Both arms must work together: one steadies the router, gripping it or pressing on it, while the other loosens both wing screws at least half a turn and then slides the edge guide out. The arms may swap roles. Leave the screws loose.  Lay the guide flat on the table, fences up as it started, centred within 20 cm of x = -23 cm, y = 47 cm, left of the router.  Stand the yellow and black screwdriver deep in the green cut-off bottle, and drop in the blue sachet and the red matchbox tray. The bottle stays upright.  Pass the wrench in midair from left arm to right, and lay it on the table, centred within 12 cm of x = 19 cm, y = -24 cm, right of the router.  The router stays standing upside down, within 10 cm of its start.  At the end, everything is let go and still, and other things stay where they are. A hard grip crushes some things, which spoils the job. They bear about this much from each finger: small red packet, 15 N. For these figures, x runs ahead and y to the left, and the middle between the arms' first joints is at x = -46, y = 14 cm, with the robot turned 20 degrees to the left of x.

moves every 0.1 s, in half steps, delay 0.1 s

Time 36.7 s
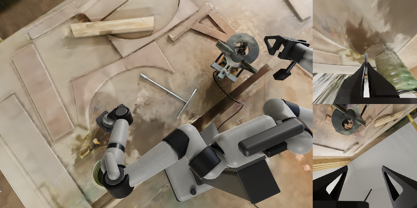C578 R611721356465562570409458492089e681748284 L454813280485595472578494437006e482708232

L488320470533492491495
L503338460542486480495
L519354449550482470495e635370448
L523368440555478466495e625412449
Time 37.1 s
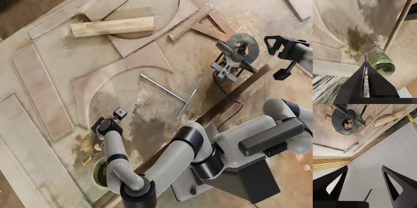C578 R611721356465562570409458492089e681748284 L460784274507600501580495441006e500675226

L525378439554476464495
L531400446550478465495
L528414459546484471495
L513456459539488477495
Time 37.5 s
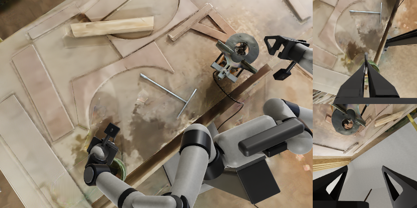C578 R611721356465562570409458492089e681748284 L467764264529588538586493450006e515667217

L497492453533488483495
L483546447529490484495
L477578448529494484495
L473600447521494486495
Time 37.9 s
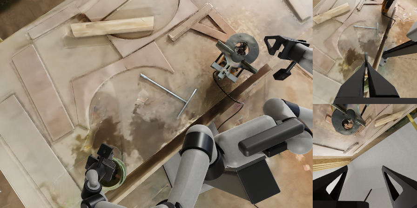C578 R611721356465562570409458492089e681748284 L465767254534575556589494454006e512673214

L479606454517496487495
L485602463514498490495e408602549
L492598465508500492495
L497592466504500493495
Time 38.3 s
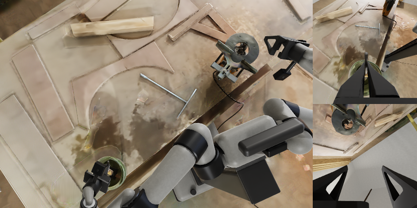C578 R611721356465562570409458492089e681748284 L459788244537564567589495456006e493694221

L498588463502500493495
L500566471
L504548478
L502522485
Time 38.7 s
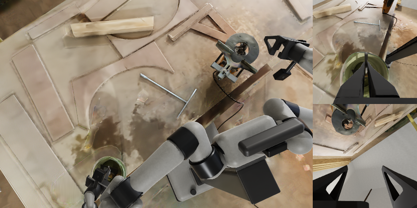C578 R611721356465562570409458492089e681748284 L460802240540562568589492455006e486710226

L495506491
L495498497
L493496498
L493496498
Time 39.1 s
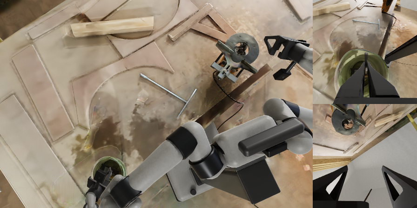C578 R611721356465562570409458492089e681748284 L460803239540562567589492455006e485712226

L493496498
L496496499
L496498499
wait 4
L500500500502500499517
L500498500502500499517
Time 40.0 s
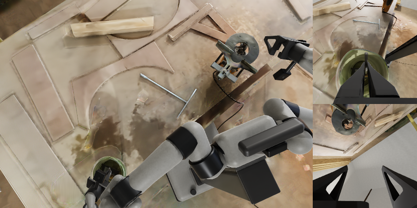C578 R611721356465562570409458492089e681748284 L459802239539562568589492456007e485712226

L502500499499502498514
hold
hold
hold
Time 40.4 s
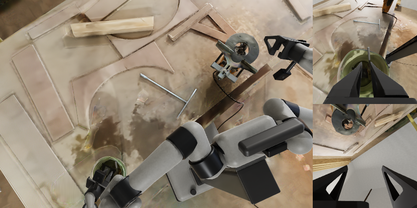C578 R611721356465562570409458492089e681748284 L459802239539562568589492455021e485712226

hold
L500478500
L500456500
L501428504499502504529
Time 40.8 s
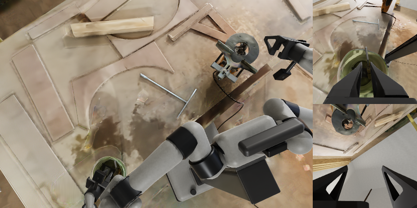C578 R611721356465562570409458492089e681748284 L458798238539563567589493455021e487707225

L510420512498506507529
L518440536495514520518
L526460557494522529500
L547476595495532533500
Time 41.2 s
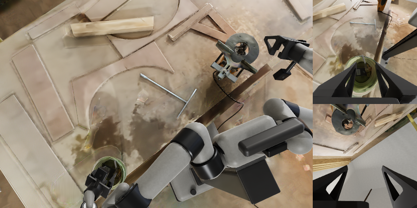C578 R611721356465562570409458492089e681748284 L464788243541570559583498445049e494692221

L562482611493538535500e556422476
L569486622496538537500e549438482
L574494616493536535500
L584508607492536531500
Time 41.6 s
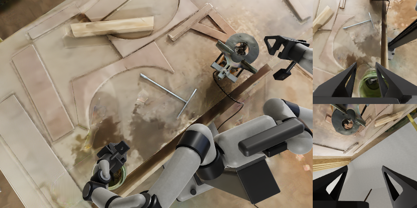C578 R611721356465562570409458492089e681748284 L478787265537583542564510424049e501681217

L574502625497538532500
L577508626498538530500
L585516628497540528500
L587524625497542528500
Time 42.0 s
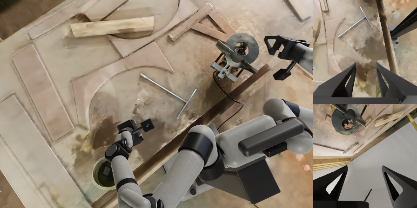C578 R611721356465562570409458492089e681748284 L492790289526592529539518409049e500683218

L588528623495542526500
L594538619492544525500
L597546616492546525500
L600556613494548524500
